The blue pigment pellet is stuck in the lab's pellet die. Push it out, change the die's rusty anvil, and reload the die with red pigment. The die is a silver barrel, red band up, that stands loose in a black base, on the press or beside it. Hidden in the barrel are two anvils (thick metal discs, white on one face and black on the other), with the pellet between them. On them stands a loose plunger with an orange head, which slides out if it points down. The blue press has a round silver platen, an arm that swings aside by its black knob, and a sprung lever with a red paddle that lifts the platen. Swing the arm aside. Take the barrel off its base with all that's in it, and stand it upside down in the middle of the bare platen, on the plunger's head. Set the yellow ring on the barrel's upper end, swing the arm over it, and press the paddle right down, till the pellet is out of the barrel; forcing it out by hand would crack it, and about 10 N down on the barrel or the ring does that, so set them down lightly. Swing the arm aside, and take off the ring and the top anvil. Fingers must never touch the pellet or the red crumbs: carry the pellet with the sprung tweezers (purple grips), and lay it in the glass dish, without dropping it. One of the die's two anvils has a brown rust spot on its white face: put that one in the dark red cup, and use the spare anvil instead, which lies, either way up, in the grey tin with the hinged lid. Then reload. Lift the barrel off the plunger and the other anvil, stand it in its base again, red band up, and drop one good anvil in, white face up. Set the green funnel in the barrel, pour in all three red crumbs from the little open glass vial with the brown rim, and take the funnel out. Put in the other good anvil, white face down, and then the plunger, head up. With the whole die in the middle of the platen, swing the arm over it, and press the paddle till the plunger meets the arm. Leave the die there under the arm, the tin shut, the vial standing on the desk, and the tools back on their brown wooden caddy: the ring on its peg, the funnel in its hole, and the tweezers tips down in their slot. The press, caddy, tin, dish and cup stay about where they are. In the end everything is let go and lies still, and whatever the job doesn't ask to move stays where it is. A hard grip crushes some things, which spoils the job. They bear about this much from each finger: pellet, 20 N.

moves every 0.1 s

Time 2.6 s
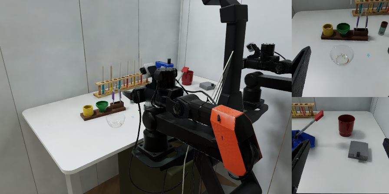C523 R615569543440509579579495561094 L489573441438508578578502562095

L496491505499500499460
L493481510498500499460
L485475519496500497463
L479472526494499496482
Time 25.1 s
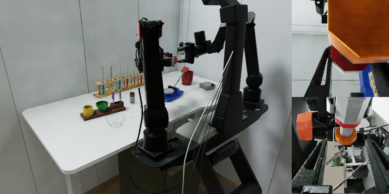C523 R539559522421506439504600504048 L528561523570502571505600493042

R492502493494495500500 L500496500
R494501495497496501500 L500498500
R494501495497497500500
R494500495495496500500
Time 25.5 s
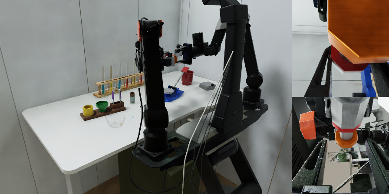C523 R536559520424502435504600498048 L528560523570501571505600494042

R494500494495495500500
R495502495496497499500
R497501497
R499500498
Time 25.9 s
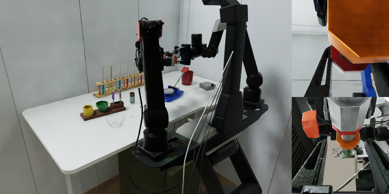C523 R535559519426499432505600494048 L528560523570501571505600494042

hold
hold
R496501496501500501500
R492501492502500501500
R489501488503500501500
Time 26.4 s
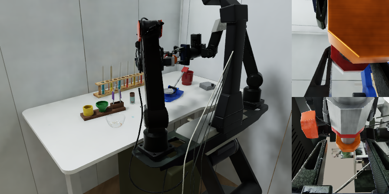C523 R533559517426500433504600496048 L528560523570501571505600494042

R489501488
R491501489502500500500
R494502493
R496501494
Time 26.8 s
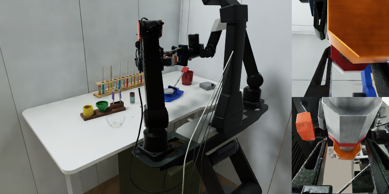C523 R530559514426501433504600498048 L528560523570501571505600494042

R495500494501500501500
R495501493
R495501494501500500500
R495501495
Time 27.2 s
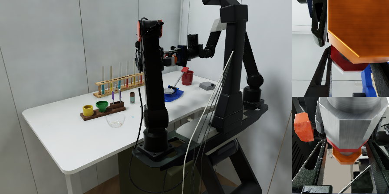C523 R528559511426502433503600499048 L528560523570501571505600494042

R496500495
R497501497
R498501499
R499501500501501500463
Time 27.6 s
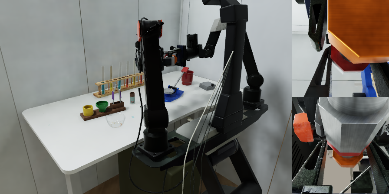C523 R528559510426502433503600499041 L528560523570501571505600494042

R499501500501501500463
R500501499500500500478
R500500499500500500489
R500500499500500500489
R500500500500500500489
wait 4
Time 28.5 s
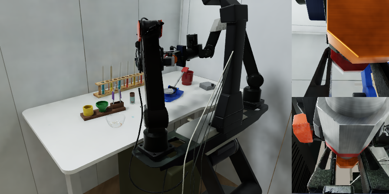C523 R527559510426502433503600499023 L528560523570501571505600494042

L500500500500500500526
L500500500500500500526
L500501500500500500518
R500497500 L500504500
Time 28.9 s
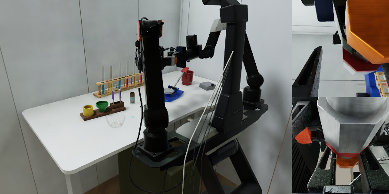C523 R527561510426503433505600499023 L528559523570500571504600496067

R500496500 L500505500
R500496500 L500504500
R500497500 L500503500
R500497500 L493503493
R500498500 L487503489498500500500
L484503488
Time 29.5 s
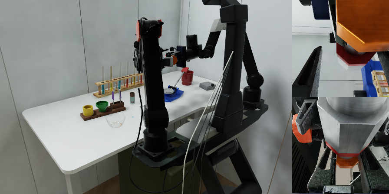C523 R527560510426503433504600499023 L526560521571500570504600495067

L488500492
L491500493
L492499493
L492499492
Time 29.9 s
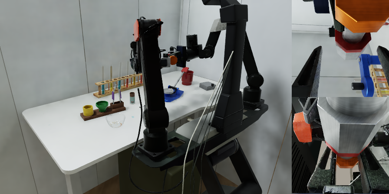C523 R527560510426502433504600499023 L523560518571501570504600494067

L493499493
L493499493
L493499494
L494499494
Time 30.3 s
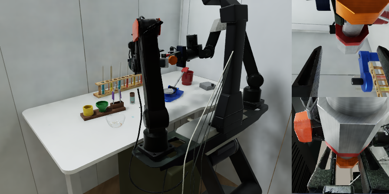C523 R527560510426502433504600499023 L520560516571501570504600494067

L496499496
L498500498
hold
hold
